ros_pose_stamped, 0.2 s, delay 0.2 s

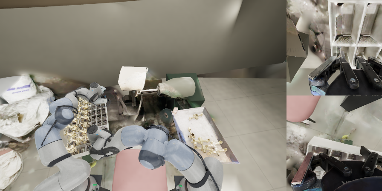R 264 334 557, -6 11 -99, -53 84 12, 88. L 780 433 543, 23 11 -97, -28 96 4, 24. Camera -77 -28 1672, 64 0 -77, 1 -100 1
right_pose: {position: {x: 0.2639, y: 0.3337, z: 0.5570}, orientation: {x: 0.278, y: -0.959, z: -0.061, w: 0.012}}
right_gripper: {position: 0.0880}
left_pose: {position: {x: 0.7800, y: 0.4335, z: 0.5434}, orientation: {x: -0.140, y: 0.982, z: 0.036, w: 0.122}}
left_gripper: {position: 0.0241}

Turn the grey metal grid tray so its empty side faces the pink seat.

right_pose: {position: {x: 0.2479, y: 0.3668, z: 0.5698}, orientation: {x: 0.247, y: -0.964, z: -0.093, w: 0.013}}
left_pose: {position: {x: 0.7879, y: 0.3971, z: 0.5467}, orientation: {x: -0.119, y: 0.984, z: 0.008, w: 0.135}}
left_gripper: {position: 0.0233}
